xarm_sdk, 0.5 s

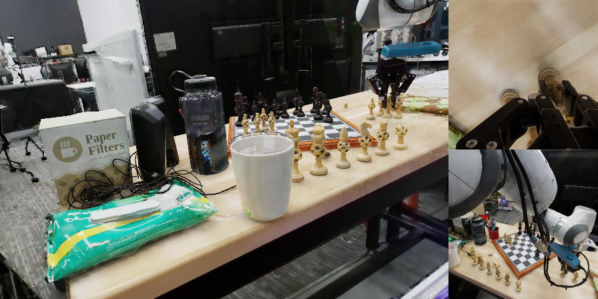R 448 -299 58, -2 2 -100, 57 82 0, 21. Camera -72 584 266, 83 -46 -33, -51 -85 -9
arm.set_servo_cartesian([448.1, -298.8, 57.7, 179.9, -1.6, 145.0])
arm.set_gripper_position(208)

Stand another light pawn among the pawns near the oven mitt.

arm.set_servo_cartesian([451.1, -304.8, 47.0, 180.1, -0.4, 144.9])
arm.set_gripper_position(0)
